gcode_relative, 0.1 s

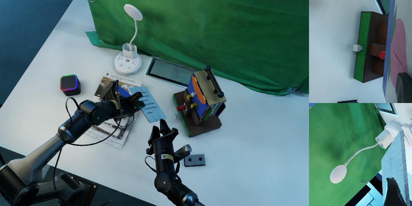R 302 63 211, 84 41 -35, -52 48 -70, 36. L 342 152 243, 60 -40 -69, 52 -47 72, 4. Camera 31 -19 1020, 39 15 -91, 35 -94 0

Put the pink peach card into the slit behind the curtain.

T1 G91 G1 X2.7 Y1.6 Z-1.0 A0.0 B0.0 C0.0 S36.3
T2 G91 G1 X0.0 Y0.0 Z0.0 A0.0 B0.0 C0.0 S0.0
